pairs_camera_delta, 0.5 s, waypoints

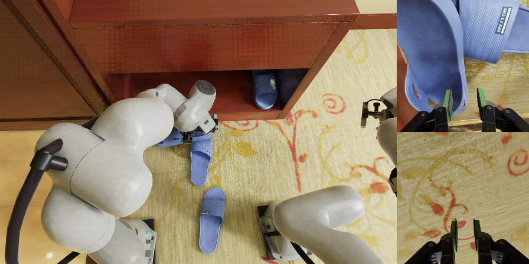R 634 2 843, 20 28 94, 22 -95 24, 28. L -64 22 1065, -25 48 84, 8 87 -48, 41. Camera 1086, 0 -40 -92

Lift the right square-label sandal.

R: position x=+1 y=+0 z=+1 rotation rx=-0.3 ry=-0.3 rz=-0.6 grip=+1 | L: position x=+1 y=+5 z=+17 rotation rx=-0.1 ry=-1.9 rz=-0.2 grip=+1
